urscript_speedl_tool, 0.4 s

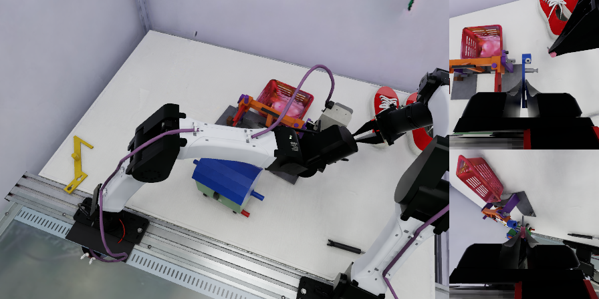R 346 652 446, -46 85 26, 41 47 -78, 10. L 244 660 424, 47 49 73, 83 3 -56, 7. Camera 800, 1 85 53, 100 -1 0

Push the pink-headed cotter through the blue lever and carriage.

speedl(in_tool([0.002, 0.000, 0.000, -0.01, 0.01, -0.01]), a=5) # right
rq_move(255) # right
speedl(in_tool([-0.048, -0.007, 0.024, 0.00, 0.00, 0.01]), a=5) # left
rq_move(255) # left
